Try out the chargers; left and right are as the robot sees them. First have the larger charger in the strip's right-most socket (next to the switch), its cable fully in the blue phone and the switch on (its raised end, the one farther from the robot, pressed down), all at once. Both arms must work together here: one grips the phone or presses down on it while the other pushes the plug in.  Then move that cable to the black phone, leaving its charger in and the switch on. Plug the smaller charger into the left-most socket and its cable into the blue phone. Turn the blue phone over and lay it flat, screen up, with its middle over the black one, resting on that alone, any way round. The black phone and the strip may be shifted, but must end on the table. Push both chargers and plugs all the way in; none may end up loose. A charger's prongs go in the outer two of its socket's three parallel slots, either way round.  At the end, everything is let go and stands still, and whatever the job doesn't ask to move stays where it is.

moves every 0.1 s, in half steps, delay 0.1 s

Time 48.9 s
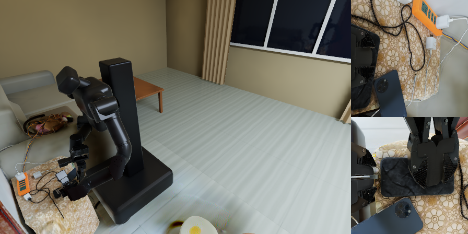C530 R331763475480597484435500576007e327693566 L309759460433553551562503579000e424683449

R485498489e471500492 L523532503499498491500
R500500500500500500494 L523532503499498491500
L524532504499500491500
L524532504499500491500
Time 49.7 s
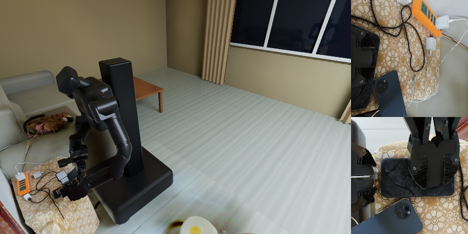C530 R331763475481597484435500576007e324693566 L309759460432553551562503579000e424683449

R507498509 L524532504499500491500
R508502508 L524532504499500491500
R504502506e490500504 L524532504500500489500
R502502505e490500504 L524532504500498489500
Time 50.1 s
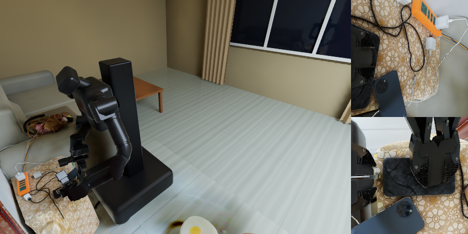C530 R332762476481597484436500577007e324693567 L309759460432553551562503579000e423683449

L524532504499498491500
L524532504499500491500
L524532504499500491500
L524532504499500491500
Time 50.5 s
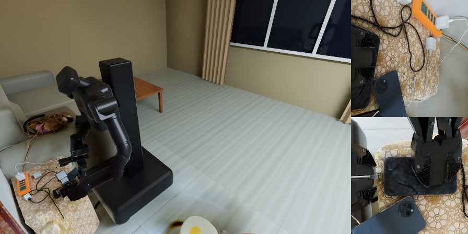C530 R332762476481597484436500577007e323693567 L308759460432553551562503579000e423683449

L524532504499500491500
R498498499 L524532504499498491500
R496498498 L524532504498498490500
R494498498 L524532504498500490500
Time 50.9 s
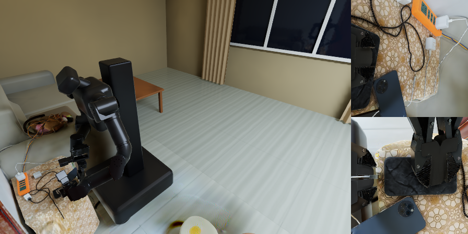C530 R332762476481597484436500577007e323693567 L308759460432553551562503579000e423683449

R493498497 L524532504499500491500
R492500494e478500495 L524532504499500491500
R492500494e475500494 L524532504500500489500
R489502495 L524532504500500489500
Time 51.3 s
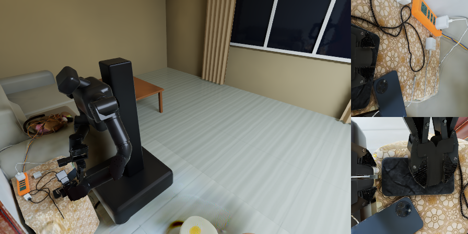C530 R331762475481597484436500577007e321693566 L308759460432553551562503579000e424683449

R490500493 L524532504499500491500
R488500493 L524532504499498491500
R487498490 L524532504499498491500
R485498489 L524532504499500491500
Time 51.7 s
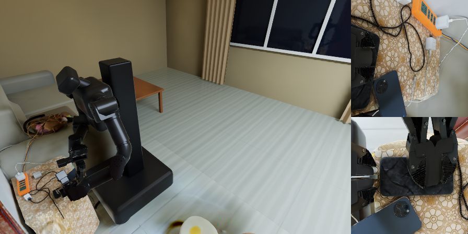C530 R330762475482597484435500576007e319693565 L308759460432553551562503579000e423683449

R485498489e475498492 L526532505499500491500
R485498489e471498492 L526532505500500489500
R484498487 L526532505500500489500
R500500500500500500494 L526532505499500491500
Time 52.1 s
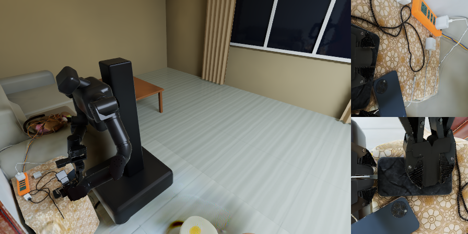C530 R330762474482597485435500576007e316692564 L308759460432553551561503579000e423683449

R500500500 L526532505499500491500
L526532505499500491500
L526532505499500491500
R498500499500500500540 L526532505499500491500
R498500499500500500540 L526532505500500489500
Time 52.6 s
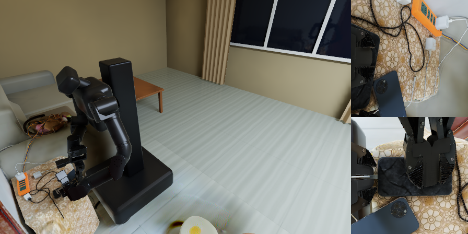C530 R330762474482597485435500576010e316692564 L308759460432553551562503579000e423683449

R498500499500500500537 L526532505500500489500
R500500500500500500520 L526532505499500491500
R500500500500500500509 L526532505499500491500
L526532505499500491500
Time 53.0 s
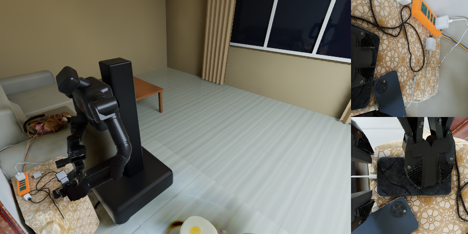C530 R329762474482597485435500576049e316692564 L308759460432553551562503579000e423683449

L526532505500500489500
L526532505500500489500
L526532505499500491500
R500492500497496497500 L526532505499500491500
R499486502496490494500 L526532505499500491500
R497476503492486492500 L526532505499500491500
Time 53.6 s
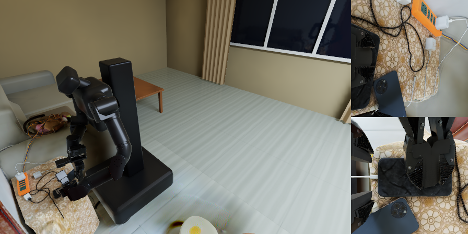C530 R330762474484597484433502574050e314692565 L308759460432553551562503579000e423683449

R499470502489482491500 L526532505499500491500
R483468508486484496500e449486533 L518506503499500493500
R467468512485488505500e452484542 L512480503500500496500
R459476515484496513500 L508458506502490496500
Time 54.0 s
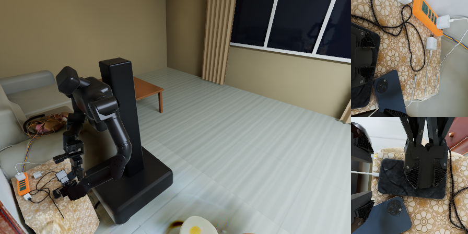C530 R327756476490596474426510566050e306690571 L309759461433554551562502579000e425683449

R458482517483500515500 L495442507503478497500
R459488524485502515500 L504466517503470493500
R458488523487504516500 L514494519505466489500
R461488525487502516500 L518506523505468487500
